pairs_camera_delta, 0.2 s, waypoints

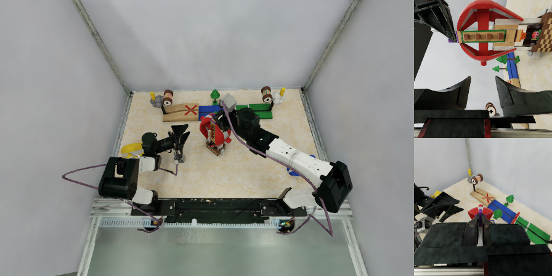R 35 -92 824, -66 -54 53, 74 -61 30, 5. L -94 -38 916, 93 -33 14, 4 49 87, 62. Camera 972, -4 -49 -87

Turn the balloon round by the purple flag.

R: position x=+11 y=-10 z=+10 rotation rx=+0.4 ry=+5.7 rz=+10.1 grip=-5 | L: rotation rx=+0.1 ry=+0.0 rz=+0.0 grip=+1
